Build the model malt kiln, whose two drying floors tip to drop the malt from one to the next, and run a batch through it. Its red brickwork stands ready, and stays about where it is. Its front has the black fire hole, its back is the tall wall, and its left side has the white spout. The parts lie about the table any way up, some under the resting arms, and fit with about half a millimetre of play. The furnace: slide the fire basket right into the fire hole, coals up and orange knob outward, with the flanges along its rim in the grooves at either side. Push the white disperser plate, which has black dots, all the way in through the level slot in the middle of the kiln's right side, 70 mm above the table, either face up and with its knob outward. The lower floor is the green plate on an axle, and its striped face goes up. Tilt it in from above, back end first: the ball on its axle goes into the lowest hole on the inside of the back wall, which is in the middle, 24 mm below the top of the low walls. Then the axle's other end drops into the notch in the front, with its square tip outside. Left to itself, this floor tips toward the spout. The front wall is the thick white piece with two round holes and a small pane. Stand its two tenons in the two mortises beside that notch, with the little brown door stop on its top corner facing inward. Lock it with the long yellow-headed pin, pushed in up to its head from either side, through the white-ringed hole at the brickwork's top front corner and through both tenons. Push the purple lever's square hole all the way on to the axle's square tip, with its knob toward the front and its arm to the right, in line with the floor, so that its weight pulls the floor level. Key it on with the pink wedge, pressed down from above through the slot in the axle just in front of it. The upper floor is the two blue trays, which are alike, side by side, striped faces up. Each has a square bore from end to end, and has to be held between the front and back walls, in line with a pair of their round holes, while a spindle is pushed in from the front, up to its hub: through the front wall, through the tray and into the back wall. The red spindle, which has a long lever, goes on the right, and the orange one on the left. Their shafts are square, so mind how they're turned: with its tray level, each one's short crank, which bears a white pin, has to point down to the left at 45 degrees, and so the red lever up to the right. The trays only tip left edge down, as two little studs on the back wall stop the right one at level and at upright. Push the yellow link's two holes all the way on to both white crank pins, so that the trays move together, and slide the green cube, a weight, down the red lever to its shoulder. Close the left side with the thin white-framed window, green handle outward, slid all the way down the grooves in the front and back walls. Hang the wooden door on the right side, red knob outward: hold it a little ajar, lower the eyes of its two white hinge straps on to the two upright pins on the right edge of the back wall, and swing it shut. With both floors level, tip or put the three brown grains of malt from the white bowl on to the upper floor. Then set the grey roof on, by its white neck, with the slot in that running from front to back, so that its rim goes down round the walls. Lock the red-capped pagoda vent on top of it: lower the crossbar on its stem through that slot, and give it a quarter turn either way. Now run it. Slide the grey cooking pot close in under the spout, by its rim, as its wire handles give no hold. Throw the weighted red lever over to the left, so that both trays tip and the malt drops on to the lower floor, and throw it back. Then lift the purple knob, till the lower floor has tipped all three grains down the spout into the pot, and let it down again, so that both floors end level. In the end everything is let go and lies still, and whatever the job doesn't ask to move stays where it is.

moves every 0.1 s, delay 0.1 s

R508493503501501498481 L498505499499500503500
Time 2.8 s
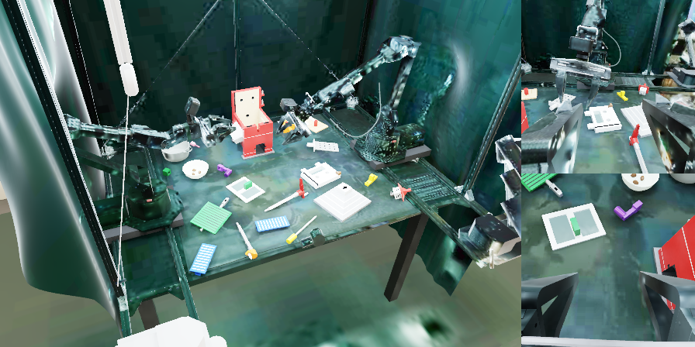C538 R519695547428568484532511406055 L479662515594497535534490407055

R516485506502501496481 L497510499498500506500
R525480514502505496490 L493517497497500510500
R529480519502510496500 L491521497496500514500
R520486515502508498500 L493515497497500510500
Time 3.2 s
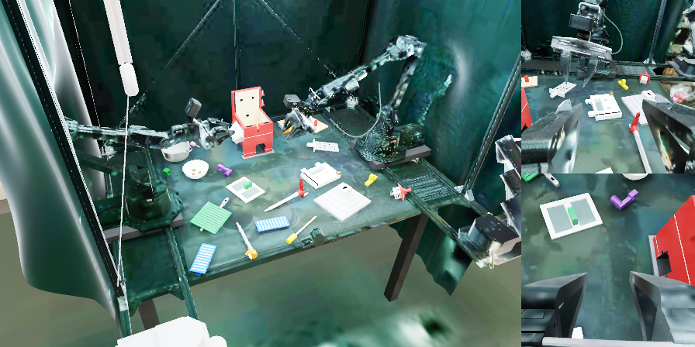C538 R527691552432573490526511404037 L477668514593509535536489407055

R512493514502509501500 L491516496496500511500
R508497517501512503500 L488519495496500513500
R507496521502515505500 L484524494495500516500
R506494523502516506500 L482524493495499517500
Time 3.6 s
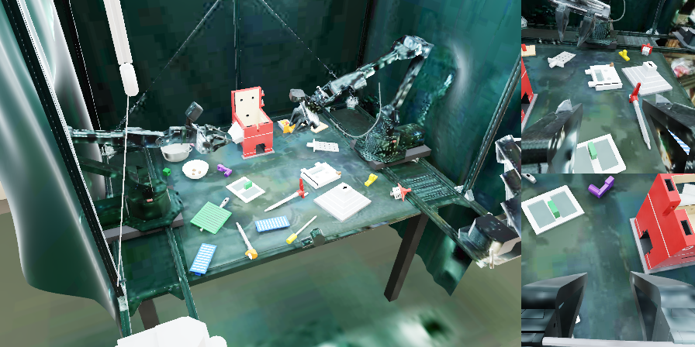C538 R531691558431572502509511401037 L472676513591527533537489408055

R505492524503517506500 L481523494496499517500
R505492525503518506500 L481520495498499518500
R505493526503519506500 L485513497501501518500
R505494526503519506500 L489508499503502517500
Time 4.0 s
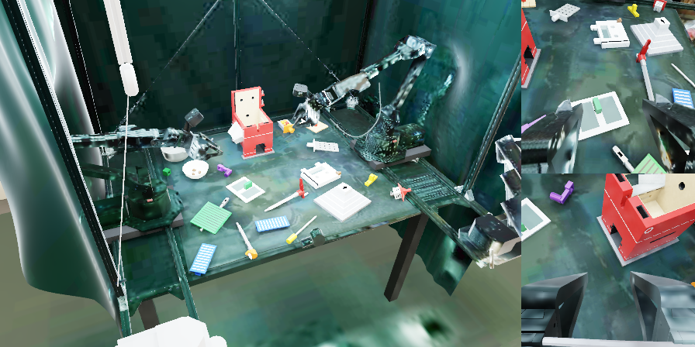C538 R532689567429568519484511402037 L465685511581549532541491409055

R505495526503520506500 L498500507506502516500
R506496526503520506500 L506495512508502516500
R506497527503520506500 L514491518510503516500
R506498527503520506500 L519489522511504515500
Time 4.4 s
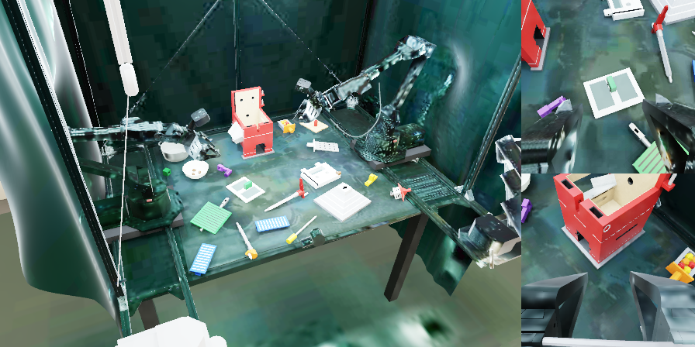C538 R534688576432562538458510410037 L464686515570562535540506409055

R506499527503520505500 L522490525512504515500
R506500527503520505500 L522490526512503514500
R505506527503520505500 L523492527512503514500
R505511528503521505500 L524492528512503514500
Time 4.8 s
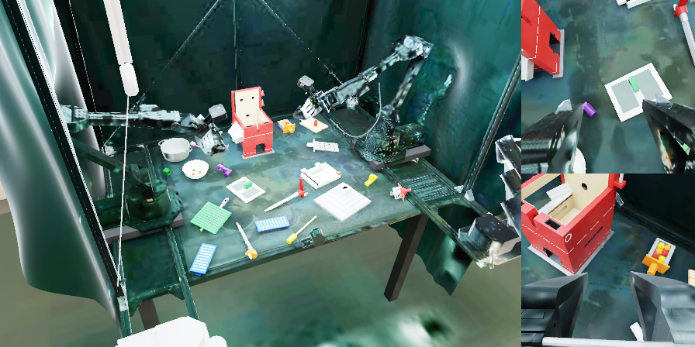C538 R536689585440558555436507423037 L471685523559570540533525409055

R505522527503519505500 L523493527511503513500
R505530526503518504500 L522494525510503511500
R505530522503514503500 L518495522509503509500
R504531520503512502500 L518494520508503508500
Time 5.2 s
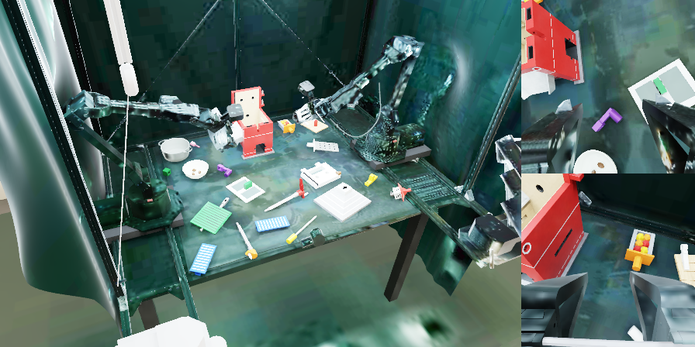C538 R538698592450555567421503439037 L478686532548574546525539411055

R504533520503512503500 L517496520508503508500
R504536520503512503500 L518496521508502508500
R504524515503508501500 L513495514506502505500
R503523515503507501500 L513495514506502504500
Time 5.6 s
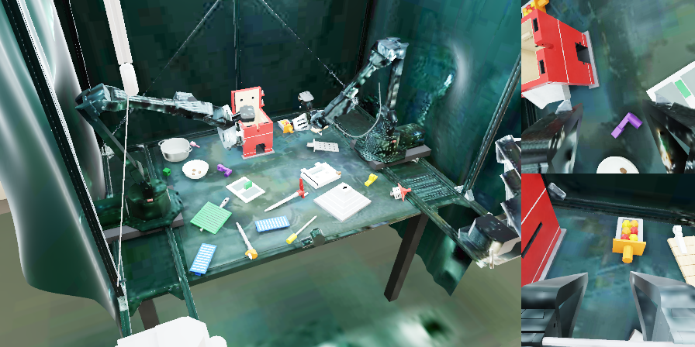C538 R539710598458553574413501450037 L483687538541576550517547414055

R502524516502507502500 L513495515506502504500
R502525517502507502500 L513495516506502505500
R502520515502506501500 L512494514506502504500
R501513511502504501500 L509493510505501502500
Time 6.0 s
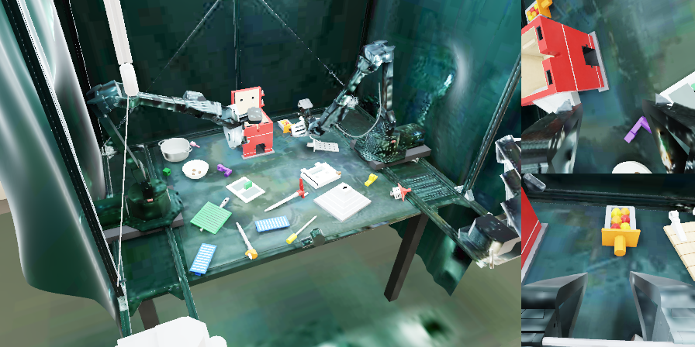C538 R540720602464552577410500457037 L486689543536577553512553416055

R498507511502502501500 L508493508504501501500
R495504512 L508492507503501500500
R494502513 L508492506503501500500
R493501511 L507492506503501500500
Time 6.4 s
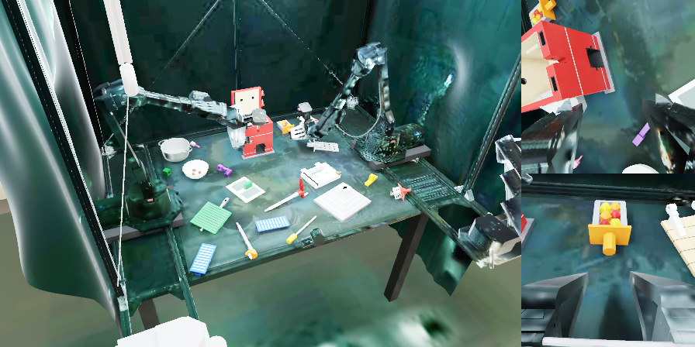C538 R540723605465552578409502458037 L488690545534576555509555417055

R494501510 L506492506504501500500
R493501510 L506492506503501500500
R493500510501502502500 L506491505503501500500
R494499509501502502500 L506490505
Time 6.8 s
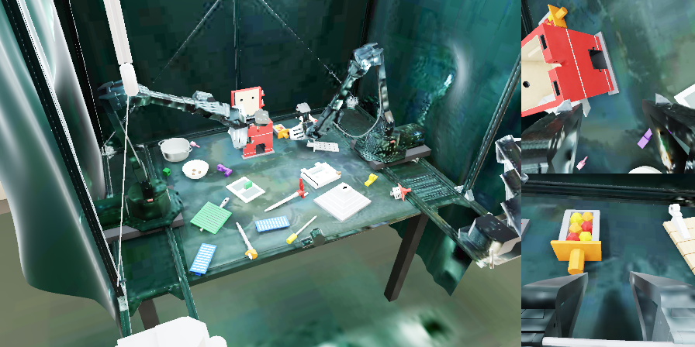C538 R539725607465552578409502459037 L489690546532576556507557418055

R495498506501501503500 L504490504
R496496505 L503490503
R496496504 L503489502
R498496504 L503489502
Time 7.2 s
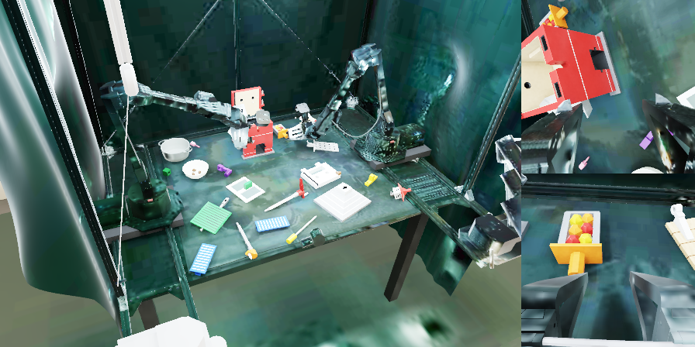C538 R538725608465551578409501459037 L490691547532576556506557418055

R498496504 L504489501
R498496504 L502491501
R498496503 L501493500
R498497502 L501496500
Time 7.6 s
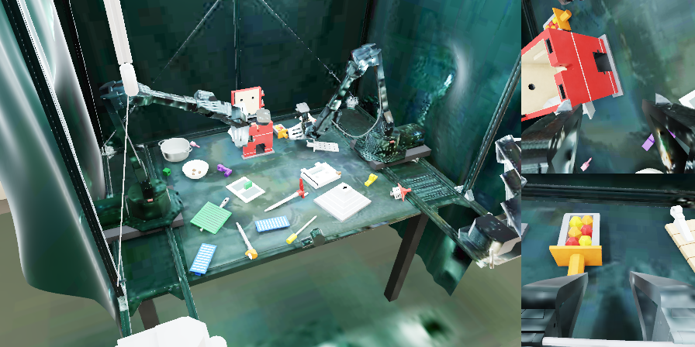C538 R538725608465551579409500459037 L490689547533575557507558419055

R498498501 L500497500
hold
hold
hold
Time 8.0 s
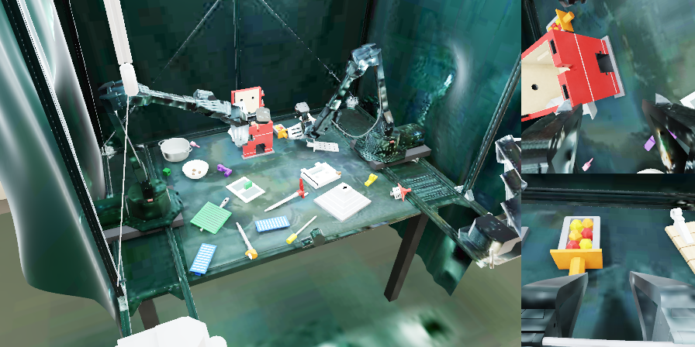C538 R538725608465550579409500459037 L490688547534575557507559419055

hold
R495499494
R490499489500499500500
R489500487
R491503486500497498500
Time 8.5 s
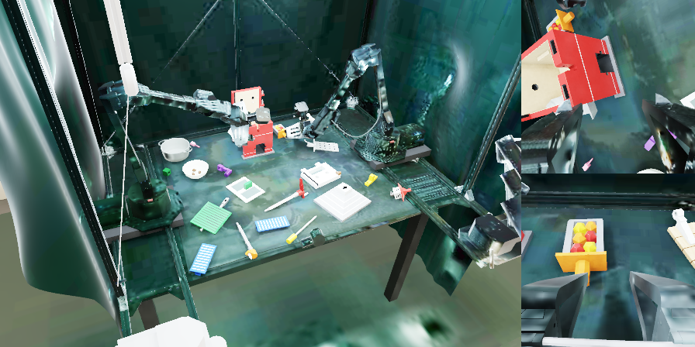C538 R536724607465550579408499460037 L490688547534575557507559419055

R492505487500497498500
R493505489
R493504489
R494504490
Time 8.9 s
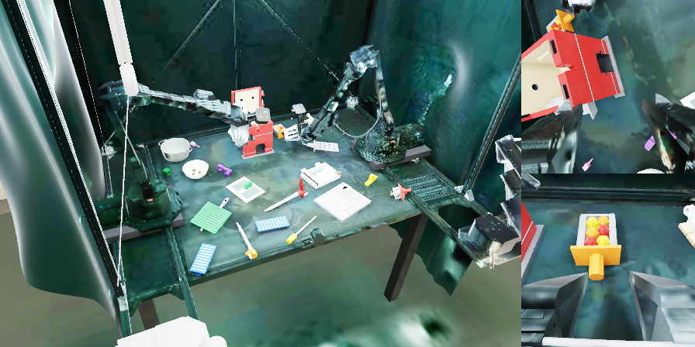C538 R533725605464550579409499459037 L490688547534575557507559419055

R494504489
R494504489500497499500
R497503492
R498503494
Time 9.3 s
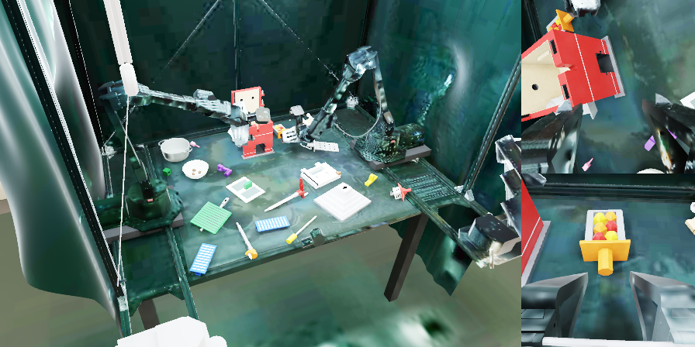C538 R532726603464550579409499459037 L490688547534575557507559419055

R499502495
R499502495
R499501495
R499501495
R499501496
R500502498
hold
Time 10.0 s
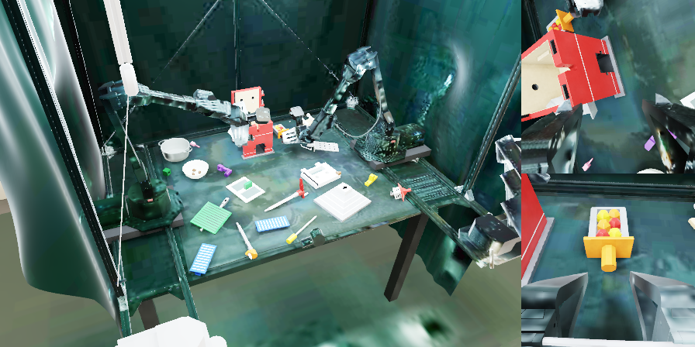C538 R532726602463550578410499457037 L490688547534575557507559419055

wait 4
R499501502
R497503504
R498503506
R497503507
R498504510
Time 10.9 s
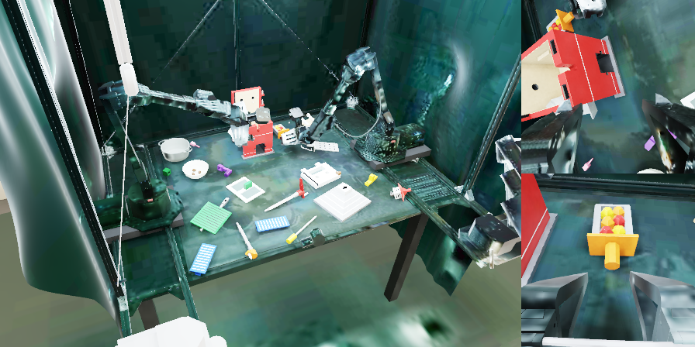C538 R531727602462550577411501455037 L490688547534575557507559419055

R498503510
R498503511
R497503511
R498503510
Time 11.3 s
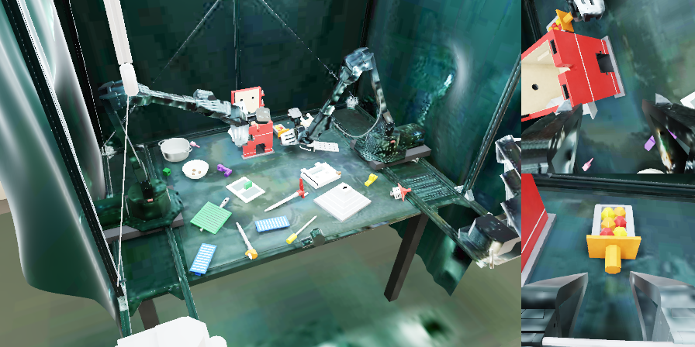C538 R530729604462551577411501455037 L490688547534575557507559419055

R497503510
R497503510
R497504511
R497503511
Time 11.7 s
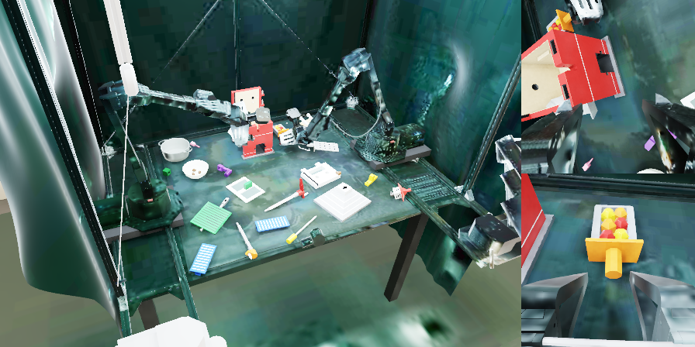C538 R529730605462551577411501455037 L490688547534575557507559419055

R497504512
R498503512
R498502510
R499500507
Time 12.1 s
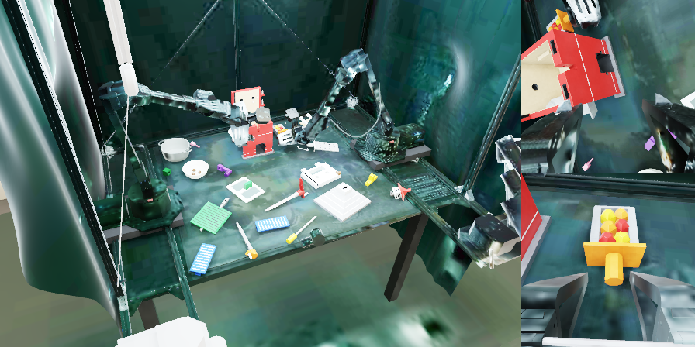C538 R528731608462551577411501455037 L490688547534575557507559419055

R500500505
R501499505
R501499505
R501499505
R500499504
R500499503
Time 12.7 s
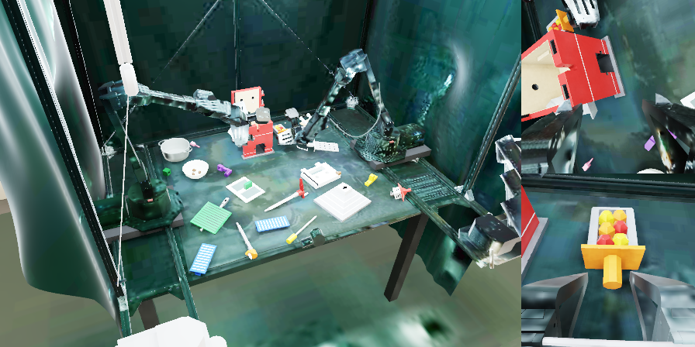C538 R528731609463550578410501456037 L490688547534575557507559419055

hold
hold
hold
R500500500500500500463
R500500500500500500463
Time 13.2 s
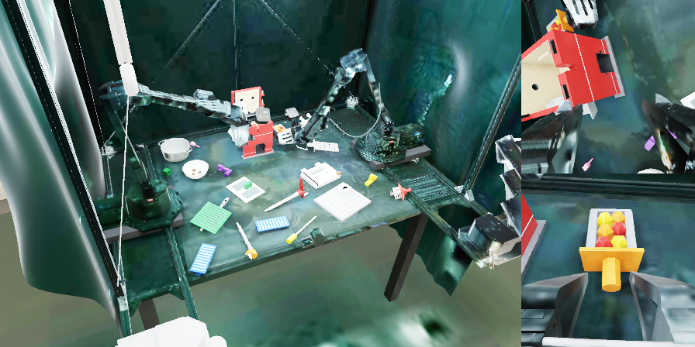C538 R528731609463550578410500457023 L490688547534575557507559419055

R500500500500500500478
R500500500500500500486
R500500500500500500486
R500500500500500500486
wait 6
R500490500
R500481500
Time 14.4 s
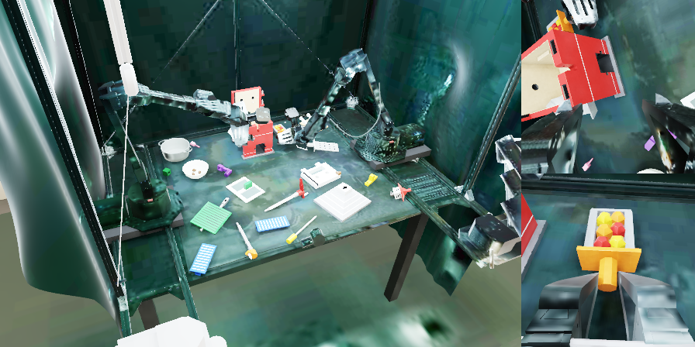C538 R528731609463551578410500457015 L490688547534575557507559419055

R508466507505502498490
R517457514510504496490
R528456521515507493490
R535458524517509491490
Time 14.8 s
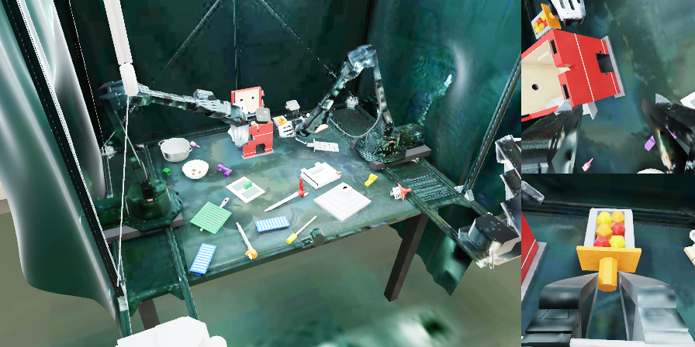C538 R531718613467544584409508460015 L490688547534575557507559419055

R540461523517510489490
R542462521516510489490
R535465504512511491490
R528468489509513494490
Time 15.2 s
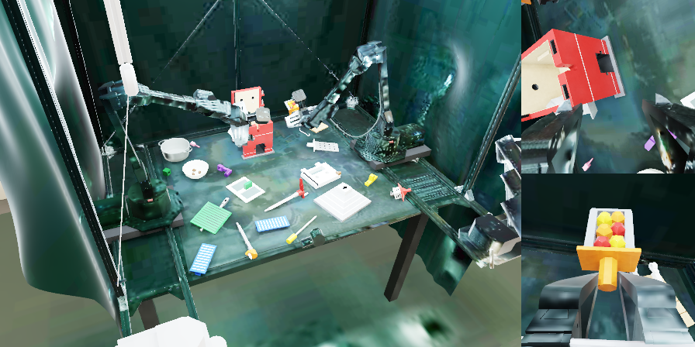C538 R544705620484530594406525476015 L490688547534575557507559419055

R510483472502509500490
R493495461497504505490
R485502457494502507490
R489503470496501505490
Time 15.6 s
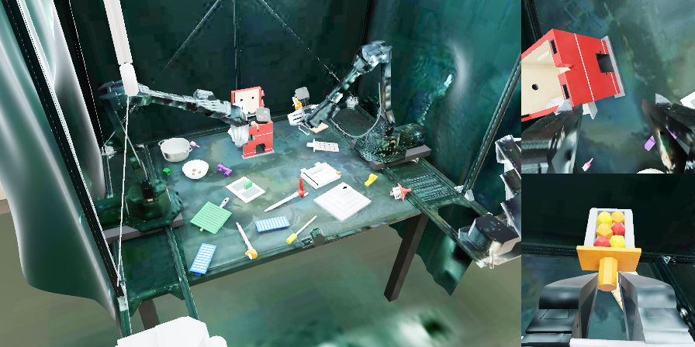C538 R545701610492531595404523485015 L490688547534575557507559419055

R491505470495501504490
R491507466494501505490
R489508458493501506490
R491505468496500503490
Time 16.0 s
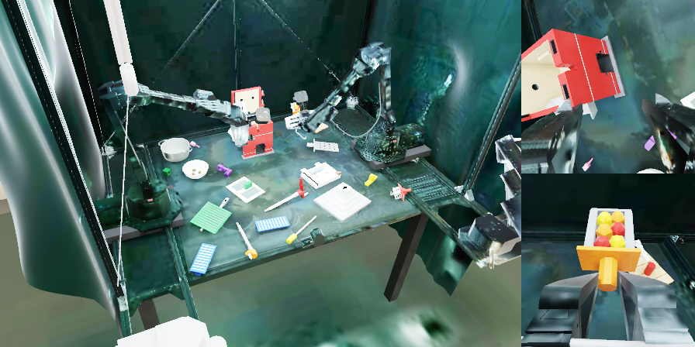C538 R542703599492537592402515486015 L490688547534575557507559419055

R494506468496500502490
R495507465494500503490
R494507457493500504490
R496505468495499503490
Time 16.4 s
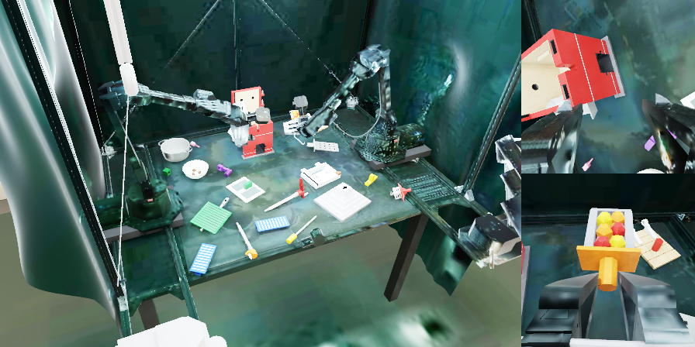C538 R540705588492544590401510486015 L490688547534575557507559419055

R498506468495500502490
R499506464494501502490
R500508456493500503490
R500505467495499502490
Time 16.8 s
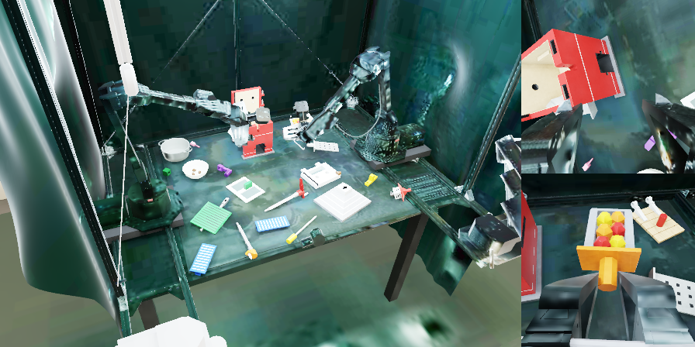C538 R540708577492550586401506488015 L490688547534575557507559419055

R501505468495499501490
R503506464494500501490
R504507457493500501490
R503505467496499501490
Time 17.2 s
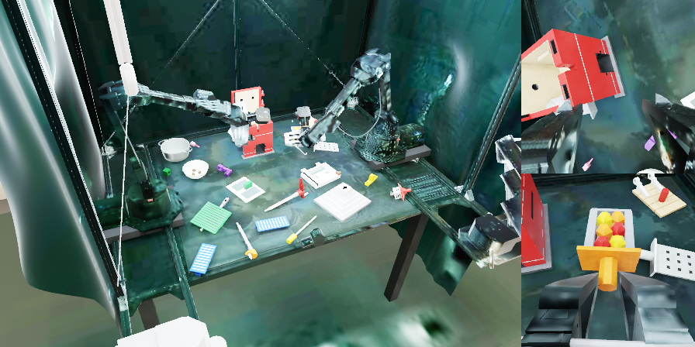C538 R541710565492557582401503488015 L490688547534575557507559419055

R504505468496499501490
R505506464494499500490
R506507456493499500490
R505505467495498500490
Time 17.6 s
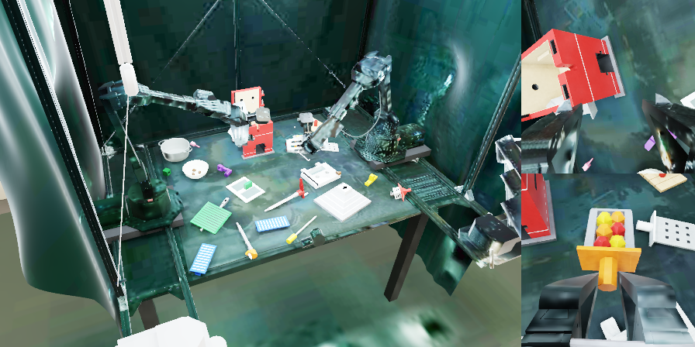C538 R542712554492562578401502489015 L490688547534575557507559419055

R490509478499496501490
R476514483501494502490
R471514484501494503490
R468514494503493503490
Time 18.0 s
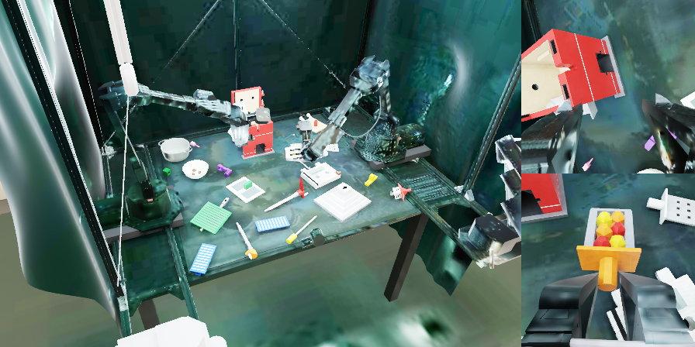C538 R537716547488563577401500484015 L490688547534575557507559419055

R464513503504492502490
R460513509506491502490
R472508508504494501490
R473508508504494501490
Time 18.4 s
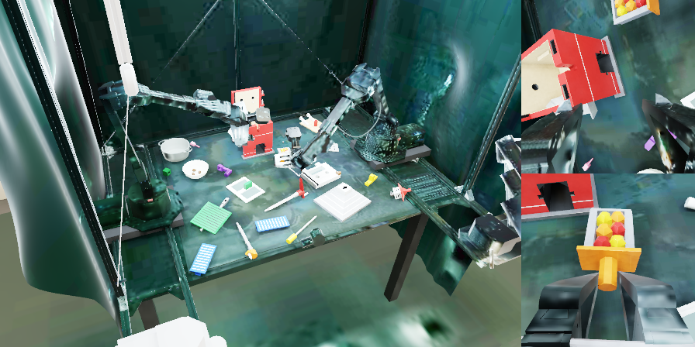C538 R526721549480559579403499477015 L490688547534575557507559419055

R472508508505493501490
R471509508505493501490
R475507507504494501490
R482504505503496501490
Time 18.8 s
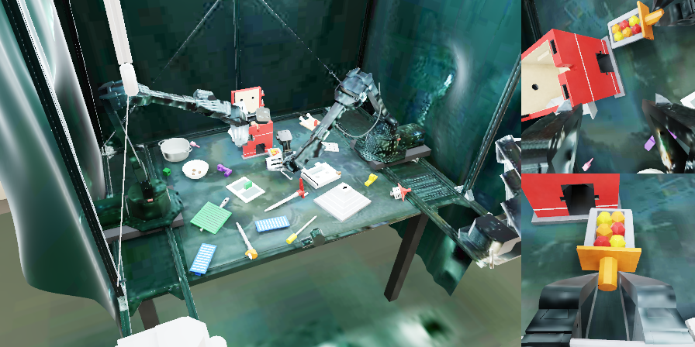C538 R517725552475555580404499471015 L490688547534575557507559419055

R485503504503496500490
R486502503502496500490
R487502503502496501490
R488501502502497501490
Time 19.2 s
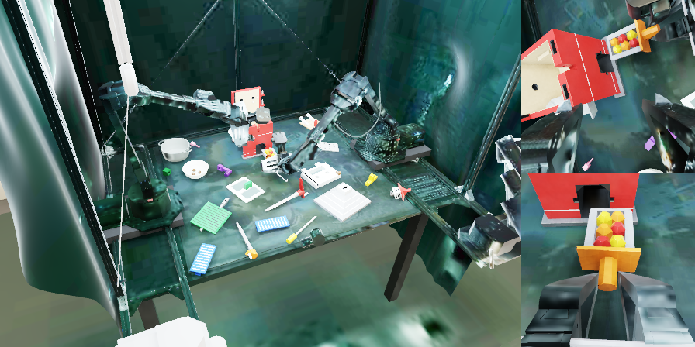C538 R513727553472552581405500468015 L490688547534575557507559419055

R490501502502497500490
R490501501502497500490
R490501502502497500490
R490500501501497501490
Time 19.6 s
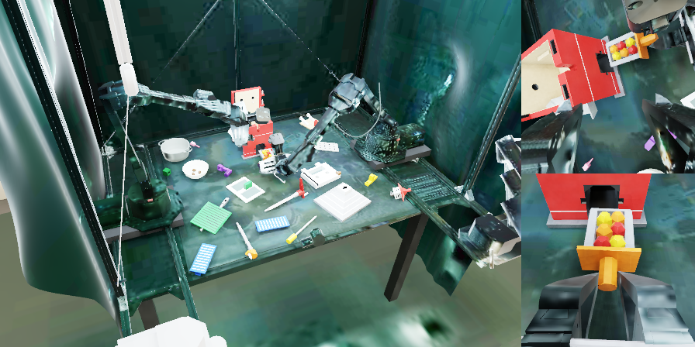C538 R511728554471551581406500466015 L490688547534575557507559419055

R493498500
R496497500
R497497499
R497497499
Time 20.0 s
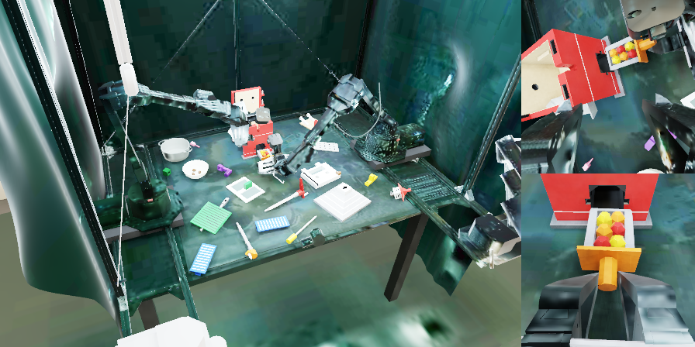C538 R510728555470551581406500465015 L490688547534575557507559419055

R497497499
R498497499
hold
hold
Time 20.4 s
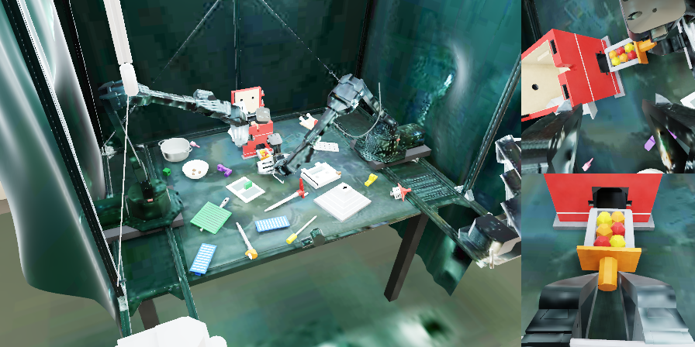C538 R509728555469550581407500464015 L490688547534575557507559419055

hold
R500499502501498499490
R501498504501496498490
R501498506501497499490
R501498507
R501497506
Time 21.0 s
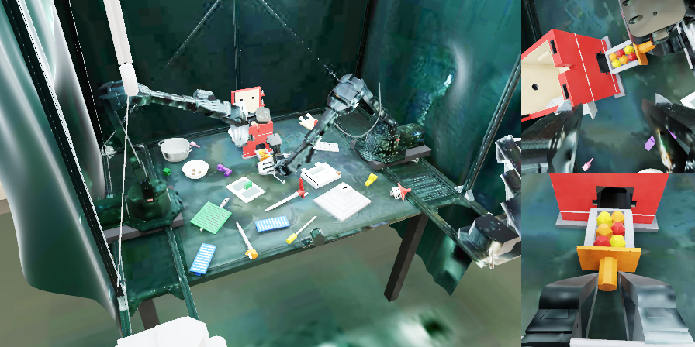C538 R508728555467550580408502461015 L490688547534575557507559419055

R502497504
R503497503
R502496502
R502497502
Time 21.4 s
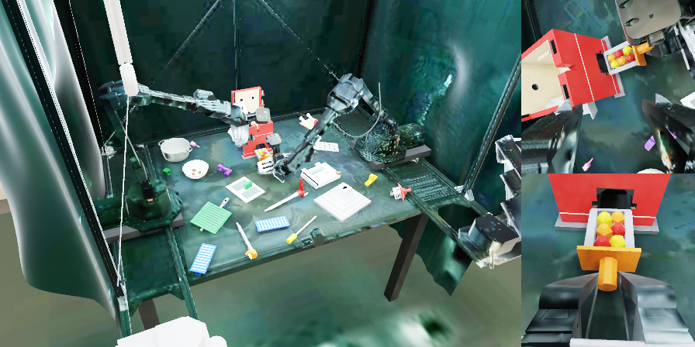C538 R508728556467550580408502460015 L490688547534575557507559419055

R502497501
R501498502
R501499501
hold
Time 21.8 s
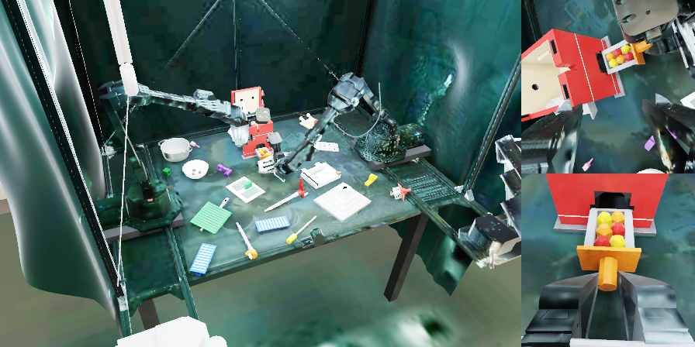C538 R509728556467550580408502461015 L490688547534575557507559419055

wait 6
R500500501
R499500502
R499501504
R499500504
R499500504
R499500504
